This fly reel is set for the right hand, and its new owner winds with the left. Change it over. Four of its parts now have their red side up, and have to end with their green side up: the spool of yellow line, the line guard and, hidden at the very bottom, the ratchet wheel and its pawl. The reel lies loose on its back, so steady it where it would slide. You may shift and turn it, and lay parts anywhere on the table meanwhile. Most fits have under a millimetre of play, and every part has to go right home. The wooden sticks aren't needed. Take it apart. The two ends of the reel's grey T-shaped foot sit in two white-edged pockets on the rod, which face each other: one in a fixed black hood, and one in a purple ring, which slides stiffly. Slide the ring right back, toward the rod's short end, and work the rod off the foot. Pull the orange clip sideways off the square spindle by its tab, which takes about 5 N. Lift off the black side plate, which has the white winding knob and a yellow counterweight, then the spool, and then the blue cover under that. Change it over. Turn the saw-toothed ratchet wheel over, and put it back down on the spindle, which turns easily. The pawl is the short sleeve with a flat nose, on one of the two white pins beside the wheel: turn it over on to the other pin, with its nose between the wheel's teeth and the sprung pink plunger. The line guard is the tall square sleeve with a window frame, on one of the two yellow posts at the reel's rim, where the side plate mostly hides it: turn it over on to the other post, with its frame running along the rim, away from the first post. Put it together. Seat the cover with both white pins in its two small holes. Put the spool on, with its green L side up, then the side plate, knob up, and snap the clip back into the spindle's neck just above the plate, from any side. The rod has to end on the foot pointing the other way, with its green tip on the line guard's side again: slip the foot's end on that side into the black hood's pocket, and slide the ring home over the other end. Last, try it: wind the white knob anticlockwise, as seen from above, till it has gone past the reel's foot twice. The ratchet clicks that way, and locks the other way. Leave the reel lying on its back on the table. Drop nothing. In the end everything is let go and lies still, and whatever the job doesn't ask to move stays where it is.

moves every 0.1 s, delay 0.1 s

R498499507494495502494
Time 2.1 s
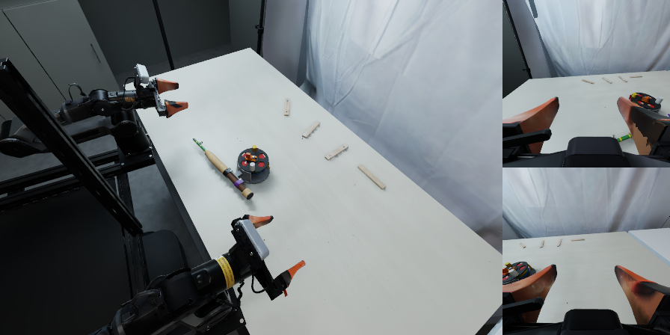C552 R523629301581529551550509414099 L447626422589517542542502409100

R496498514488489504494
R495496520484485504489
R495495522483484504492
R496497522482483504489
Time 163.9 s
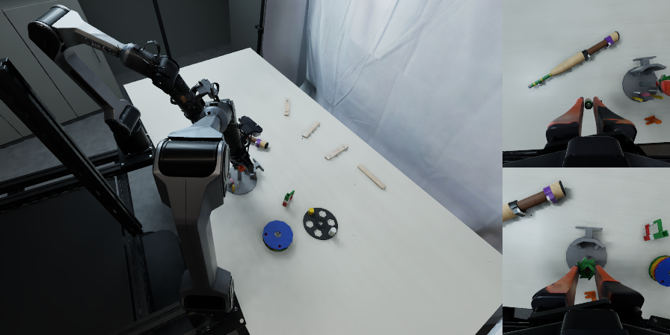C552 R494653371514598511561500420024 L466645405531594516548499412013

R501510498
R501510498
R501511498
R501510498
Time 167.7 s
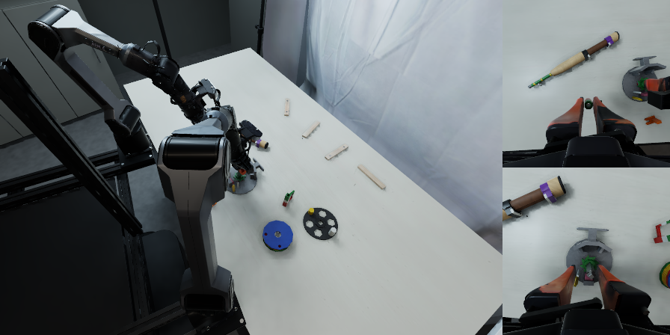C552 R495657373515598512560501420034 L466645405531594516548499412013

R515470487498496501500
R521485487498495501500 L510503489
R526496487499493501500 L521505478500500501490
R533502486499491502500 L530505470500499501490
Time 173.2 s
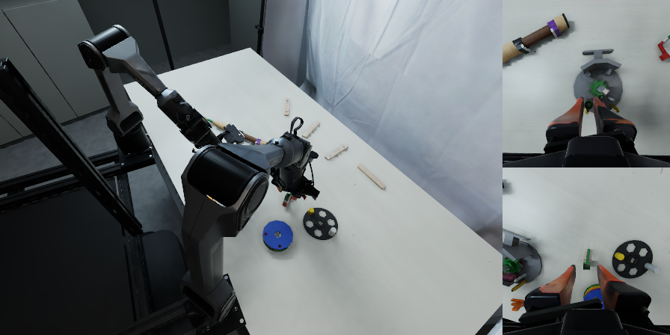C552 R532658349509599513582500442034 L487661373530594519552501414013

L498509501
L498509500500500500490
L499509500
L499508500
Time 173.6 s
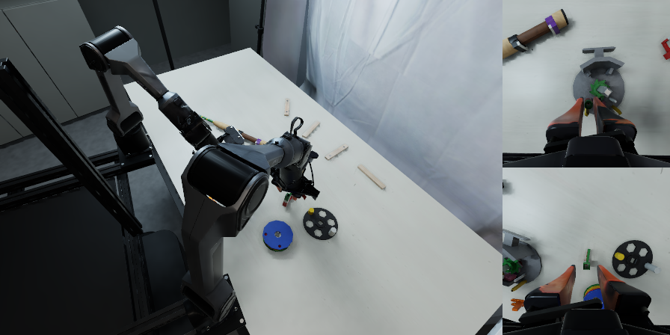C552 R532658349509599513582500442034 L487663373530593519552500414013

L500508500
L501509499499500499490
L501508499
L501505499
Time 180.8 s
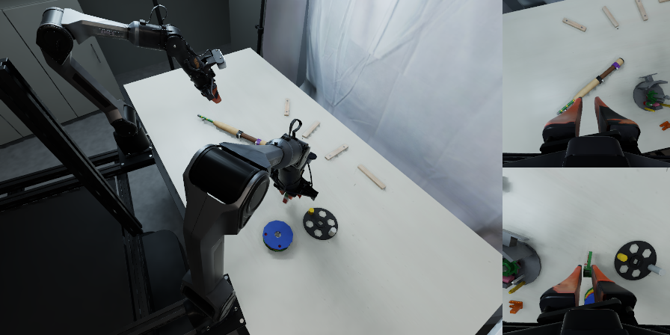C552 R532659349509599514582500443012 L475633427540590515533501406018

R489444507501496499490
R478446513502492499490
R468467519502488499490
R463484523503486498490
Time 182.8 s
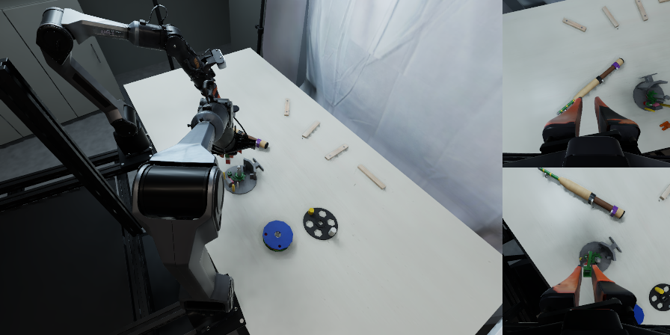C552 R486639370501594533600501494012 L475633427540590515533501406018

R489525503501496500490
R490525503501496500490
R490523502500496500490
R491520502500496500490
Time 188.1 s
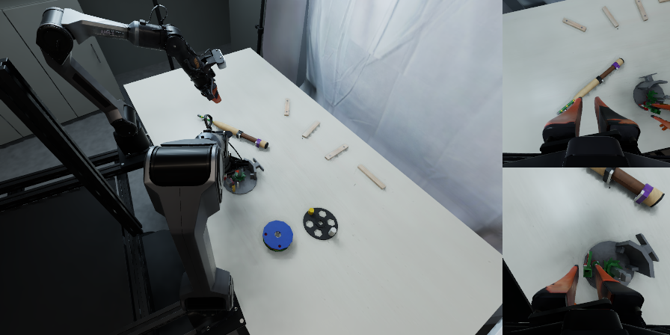C552 R481663371500594535600500500024 L475633427540590515533501406018

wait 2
R500488500
R500475500
R512467493499505500511
R524463488499510501511
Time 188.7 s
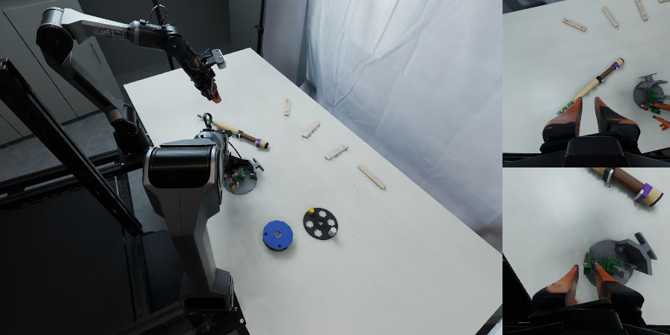C552 R482661370500594534600500500026 L475633427540590515533501406018

R534475482498515501520
R539488479497517501515
R535496480497516501507
R534501475496516501515
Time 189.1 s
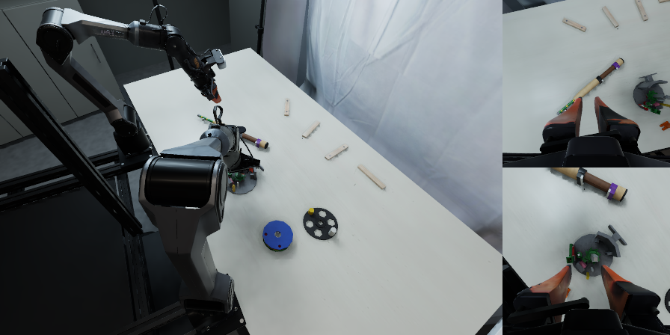C552 R492654366504595531599501485048 L475633427540590515533501406018

R533502472496517502515
R529502474497515501508
R529502472497516501516
R529503470497517502515
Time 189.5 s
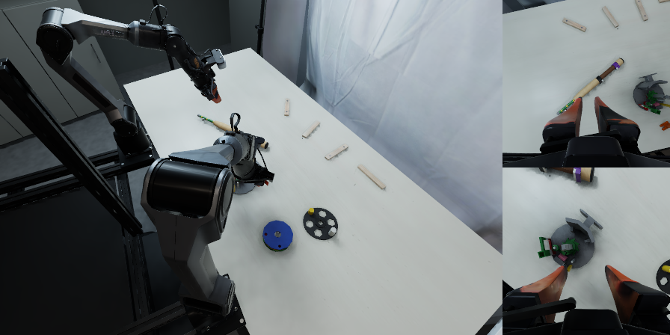C552 R502656358508596526595501468067 L475633427540590515533501406018

R526501473498515502507
R524502471497516502516
R523502468497518502515
R520502472498516502507
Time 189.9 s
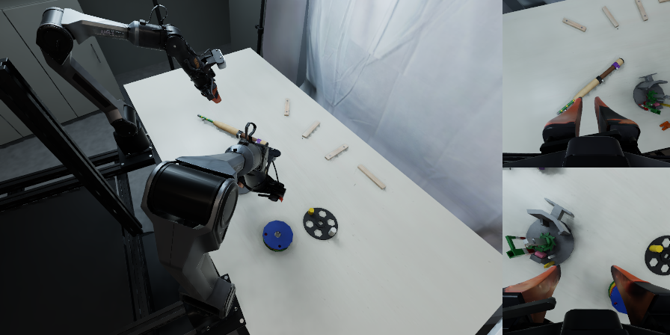C552 R510658349510597521588501452089 L475633427540590515533501406018

R519502468497516502507
R519503465497517502507
R515502470497515501500
R513502469497515502500
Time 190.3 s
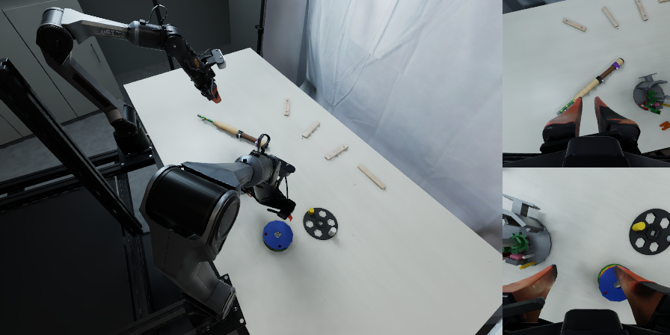C552 R517660339511598516577501437098 L475633427540590515533501406018

R512502470498515502500
R511502470498515502500
R507500478498511501500
R505499482499509501500
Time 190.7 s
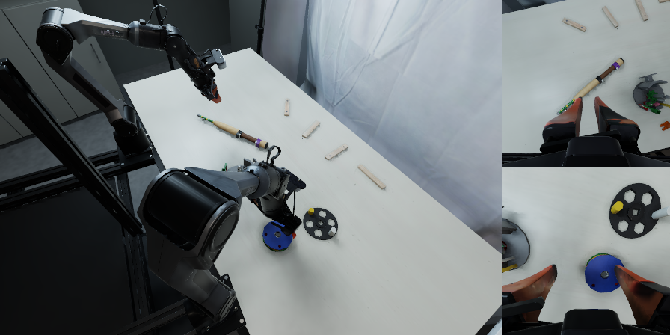C552 R521662330512599512567501425098 L475633427540590515533501406018

R504499483499508501500
R503500483499508501500
R502500485499507501500
R503499487499506501500
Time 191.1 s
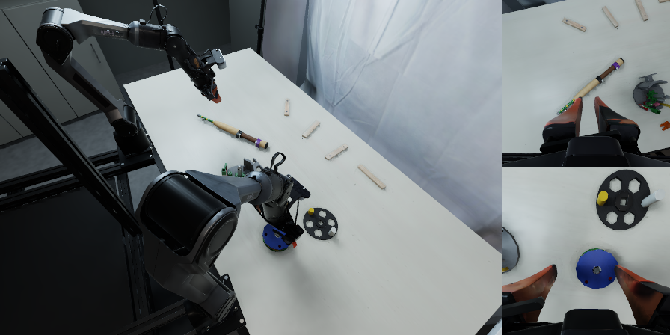C552 R522663325512599509560500420098 L475633427540590515533501406018

R503498489499506500500
R503498489499505500500
R502499488499505501500
R501498490499504501500
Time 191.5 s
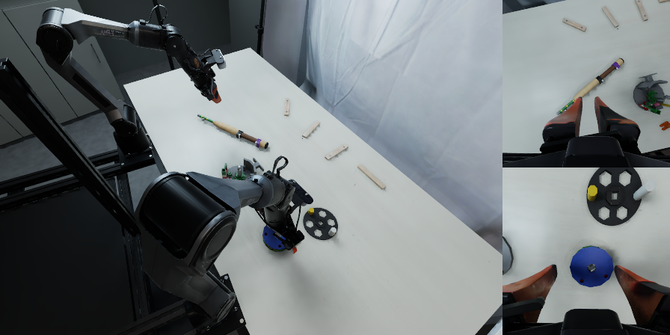C552 R523663322512599508556500417098 L475633427540590515533501406018

R501498493500503500500
R500497495
R500497496
R500497497
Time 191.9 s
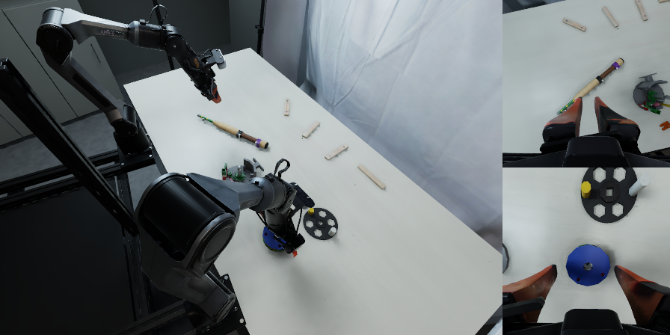C552 R523664321511599507554500416098 L475633427540590515533501406018

R500497498
R500498498
R499499498
hold
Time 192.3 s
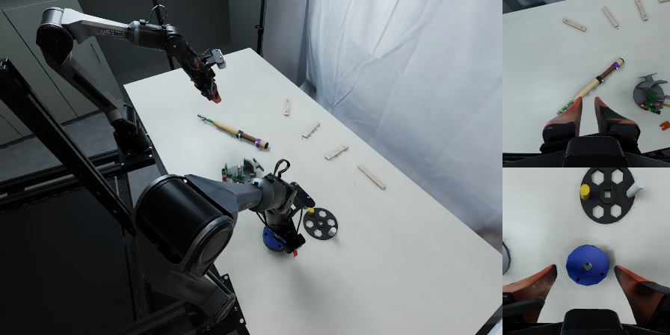C552 R523663321512599508554500416098 L475633427540590515533501406018

hold
hold
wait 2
R499505499
R499509498
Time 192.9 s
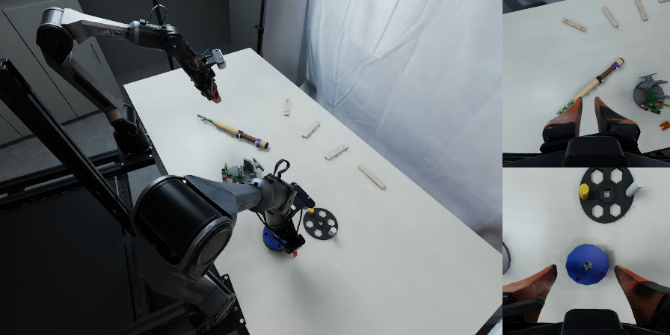C552 R523663320512599508553500415098 L475633427540590515533501406018

R498510498
R501510501
R502511502
R502512502
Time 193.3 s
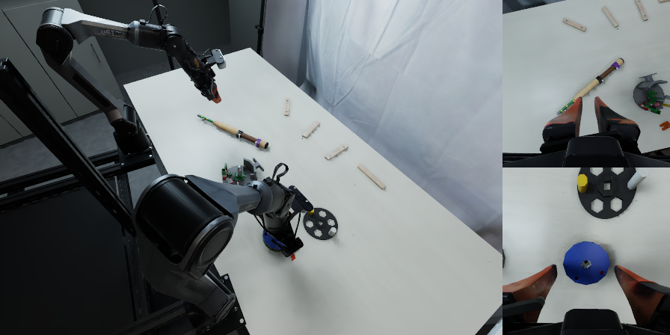C552 R522665319512599507553500415098 L475633427540590515533501406018

R502512502
R502511502
R502508502
R501505502
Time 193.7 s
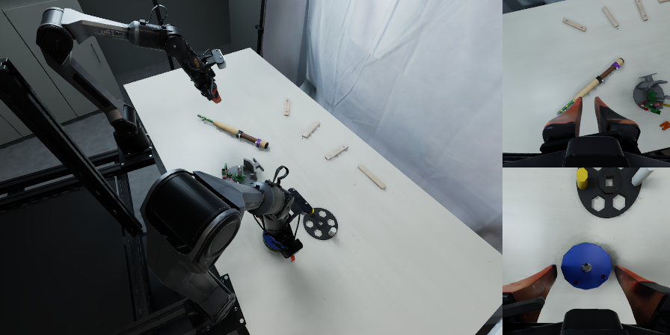C552 R523668319512599507553500415098 L475633427540590515533501406018

R501504502
R501504501
R501503501
R501503501
R501503501
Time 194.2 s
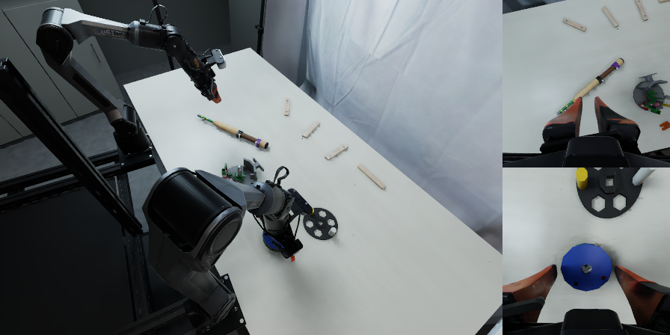C552 R523668320512599507553500415098 L475633427540590515533501406018

R500502501
hold
hold
hold
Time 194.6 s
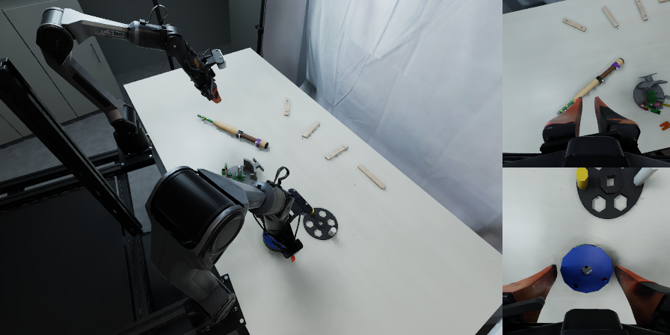C552 R523669320512599507553500415098 L475633427540590515533501406018

R500500500500500501460
R500500500500500500460
R500500500500500500460
R500500500500500500460
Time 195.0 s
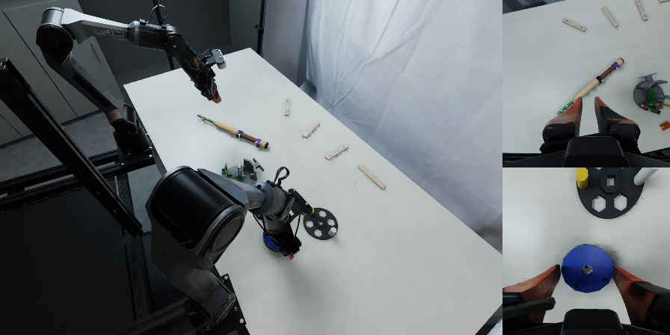C552 R523669320512599507553500415086 L475633427540590515533501406018

R500500500500500500460
R500490500
R500480500
R500481501
R501486502
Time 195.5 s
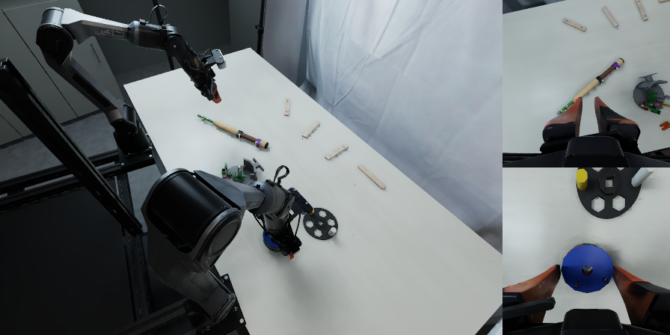C552 R523667319511599507553500415086 L475633427540590515533501406018

R501492502
R502493503
R502493504
R502493504
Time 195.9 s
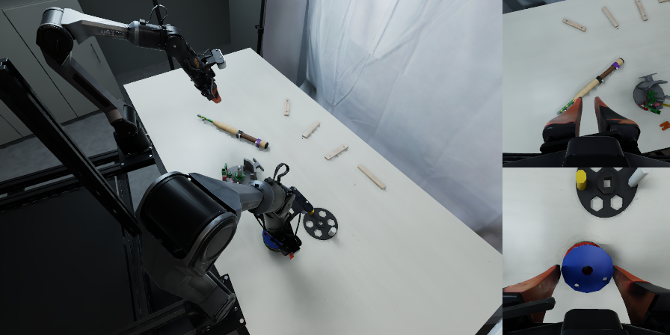C552 R522665319511599506553499415086 L475633427540590515533501406018

R502495503
R501497501
hold
hold
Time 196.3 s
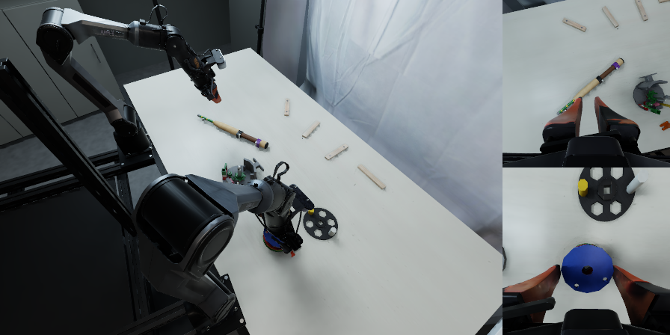C552 R523664320512599507553500415086 L475633427540590515533501406018

hold
hold
R500478504
R499457508500501501490
R497458521500503501490
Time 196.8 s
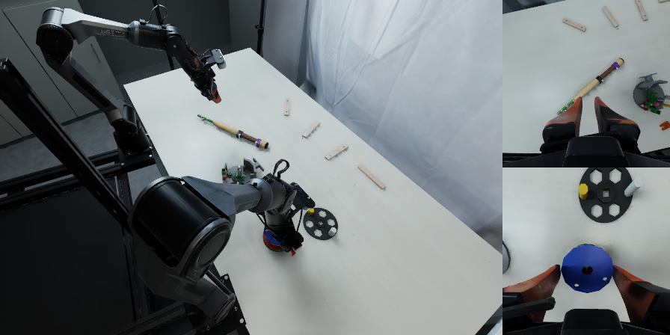C552 R524660321513599508553500415086 L475633427540590515533501406018

R493471530499504502490
R491483537499505502490
R493493525498504502490
R491500525498504502490
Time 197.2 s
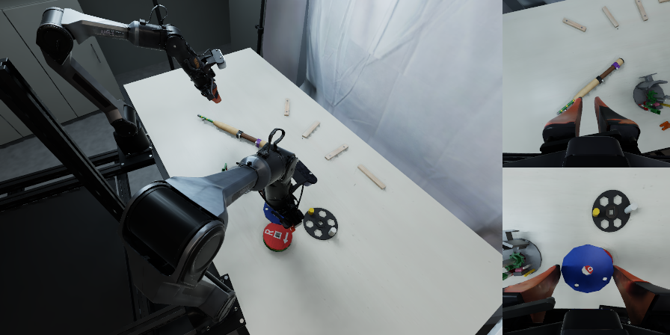C552 R522649331512599509550502413086 L475633427540590515533501406018

R488503529497504501490
R486503537497505501490
R490503526498503500490
R488505524498503500490
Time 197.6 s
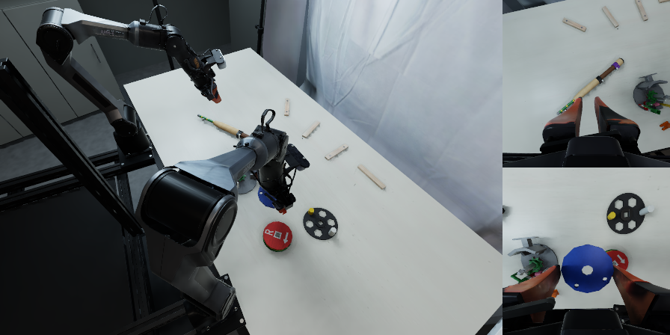C552 R518648342511599508546503411086 L475633427540590515533501406018

R485506527497504500490
R480506534497505500490
R486505524498504500490
R484506522498503499490
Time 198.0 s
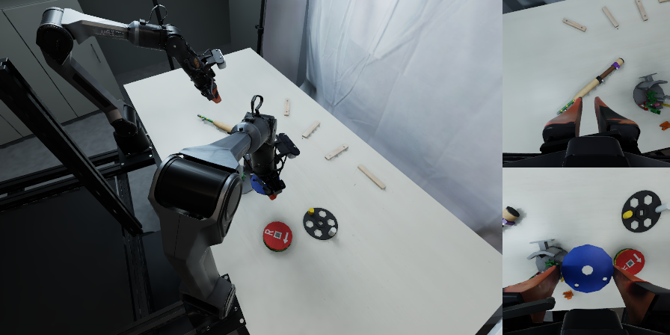C552 R513648352510599508542503409086 L475633427540590515533501406018

R480507524498503499490
R475508529498504499490
R481507521498503499490
R482507517498503499490
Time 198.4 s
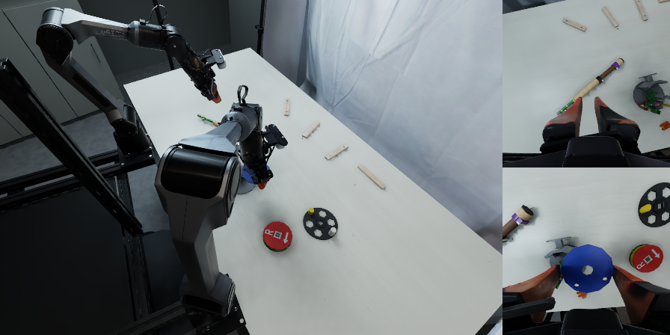C552 R506649361510599508539503408086 L475633427540590515533501406018

R483508514497503499490
R483508514497503499490
R484508512498503499490
R487507510498502499490
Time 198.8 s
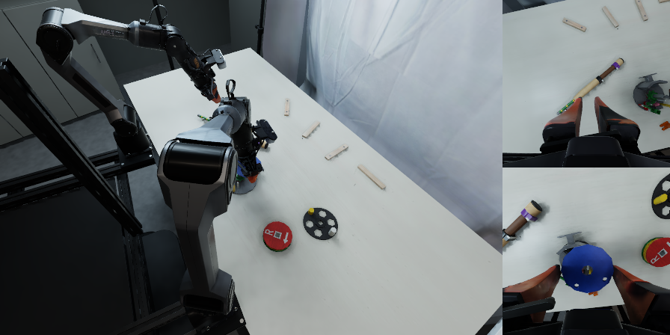C552 R500649366510599507536503407086 L475633427540590515533501406018

R490507508
R493507506
R495506503
R496508502498501498490
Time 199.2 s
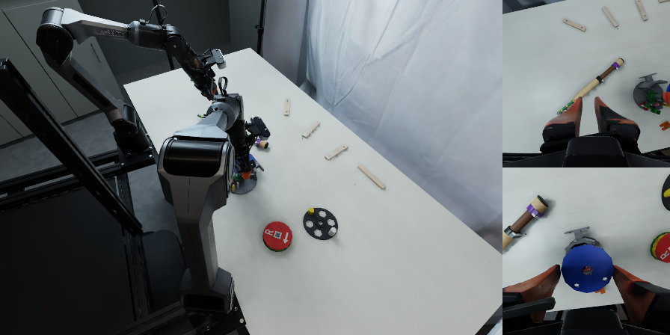C552 R496650370510599507535503406086 L475633427540590515533501406018

R496510502
R496511502
R496511503
R497509503
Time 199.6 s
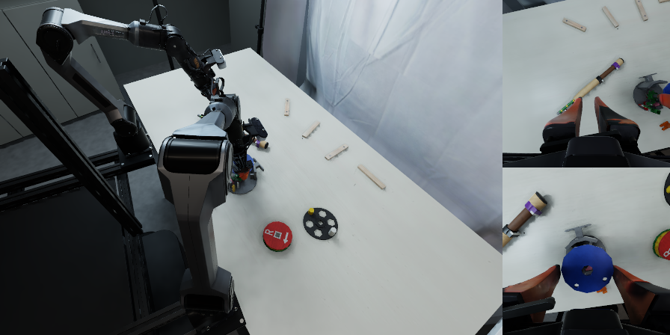C552 R495652370511599505534501406086 L475633427540590515533501406018

R499507502
R500506502
R500505501
R500505501
R500505501
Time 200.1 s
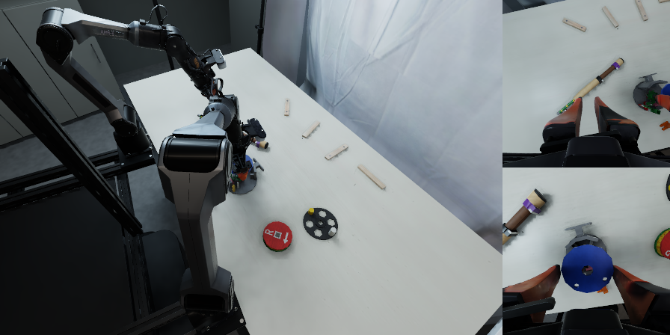C552 R494652370511599505534501406086 L475633427540590515533501406018

R501504501
R500503501
hold
hold
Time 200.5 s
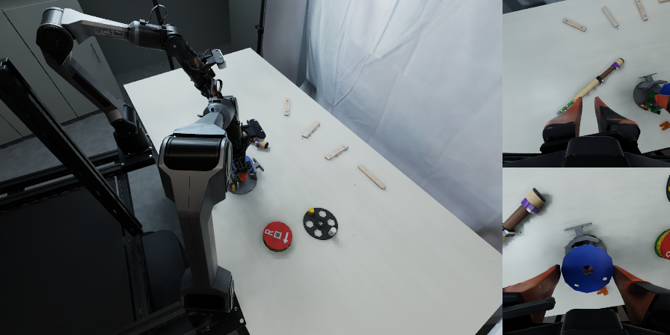C552 R494653370512599504534500406086 L475633427540590515533501406018

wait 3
R500503499
R499505498
R500508498
R500510497499501499490
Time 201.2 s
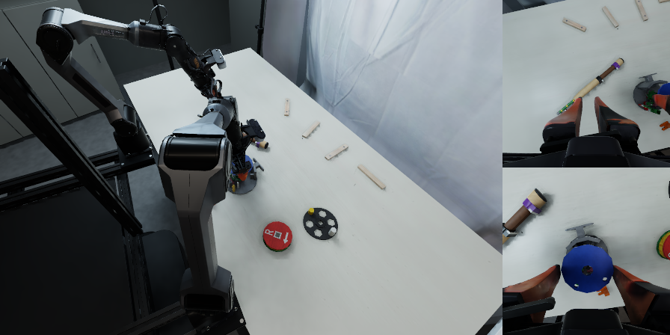C552 R494654371512599505534501406086 L475633427540590515533501406018

R500508497
R500508497
R500509497
R500508497
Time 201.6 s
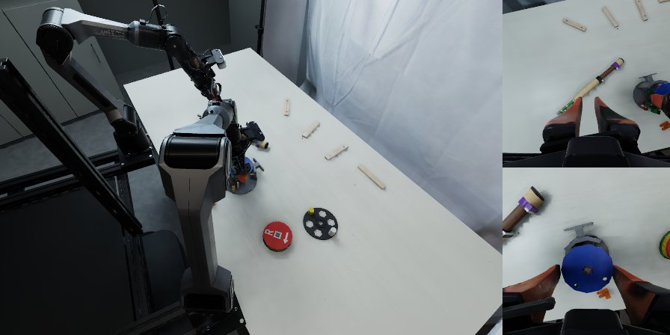C552 R494656371513599505533500406086 L475633427540590515533501406018

R500509497
R500509497
R500508497
R500509498
